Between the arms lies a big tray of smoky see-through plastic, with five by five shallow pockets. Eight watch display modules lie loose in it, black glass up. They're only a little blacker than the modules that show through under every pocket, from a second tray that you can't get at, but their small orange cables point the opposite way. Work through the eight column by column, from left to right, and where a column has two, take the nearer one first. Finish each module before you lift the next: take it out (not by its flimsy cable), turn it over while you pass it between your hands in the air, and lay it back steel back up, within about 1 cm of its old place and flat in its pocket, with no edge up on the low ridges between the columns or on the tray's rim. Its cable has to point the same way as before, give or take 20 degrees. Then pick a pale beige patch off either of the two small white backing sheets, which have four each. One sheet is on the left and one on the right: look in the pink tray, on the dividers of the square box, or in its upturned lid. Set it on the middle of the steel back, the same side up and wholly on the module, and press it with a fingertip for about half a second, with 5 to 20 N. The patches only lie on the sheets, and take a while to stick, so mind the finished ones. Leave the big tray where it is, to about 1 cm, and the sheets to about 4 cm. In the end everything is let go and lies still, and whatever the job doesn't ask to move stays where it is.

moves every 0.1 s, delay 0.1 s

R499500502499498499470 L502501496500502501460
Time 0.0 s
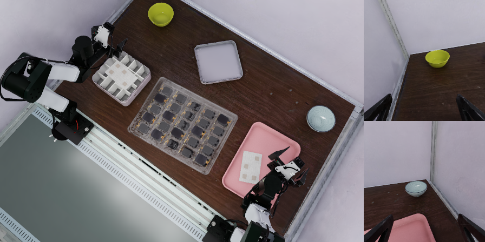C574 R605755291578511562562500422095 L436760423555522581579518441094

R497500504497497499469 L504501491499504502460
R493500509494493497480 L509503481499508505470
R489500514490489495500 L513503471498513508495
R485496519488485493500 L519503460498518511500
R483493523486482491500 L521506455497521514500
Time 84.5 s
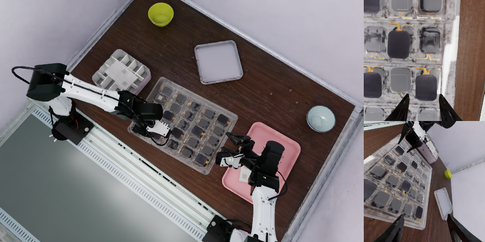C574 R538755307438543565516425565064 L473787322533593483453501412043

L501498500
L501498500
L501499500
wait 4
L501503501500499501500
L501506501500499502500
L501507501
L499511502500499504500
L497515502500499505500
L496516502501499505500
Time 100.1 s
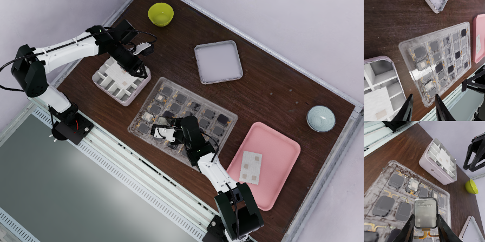C574 R483767329440556558524444579033 L463761373550584478556449435032

R490524489470516500490 L453509524519499523500
R491528487469515500490 L453509525519498523500
R491526487469515500490 L454508525519498523500
R492524487470515500490 L457511521515498522500
R493524486471514500490 L460515517512499521500
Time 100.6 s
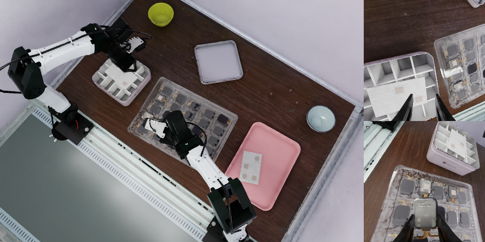C574 R477773327447571546538471588033 L452764384531595502565480427032

R497520487478510499490 L468514509506499517500
R500521487482508498490 L473519502501499516500
R501520488485506498490 L476524497497499515500
R500517490487505498504 L477528494494499516500
R499513492490503499490 L479526492493499514500
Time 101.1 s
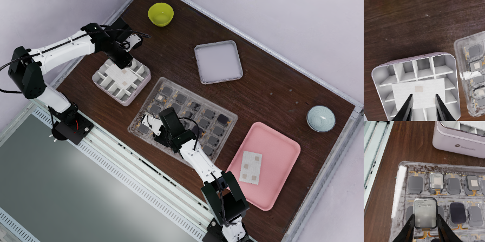C574 R475780325452581535547490588033 L447766389520597512567496426032

R500511493492502499493 L480524491493499513500
R500510494494501499493 L481521490493500511500
R500510495495500499493 L481521489493500511500
R500511494495500499490 L481522488492500511500
R500511494495500499490 L481523488492499512500
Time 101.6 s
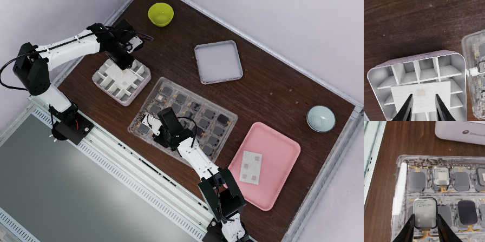C574 R475784324454584531550495587033 L446770390514598510567498426032

R500508495496500499490 L481521488492499511500
R500505495497500499490 L482518489493499510500
R499502496 L482514489494499509500
R499501496 L482512489494499508500
R499501497 L482512489494499508500
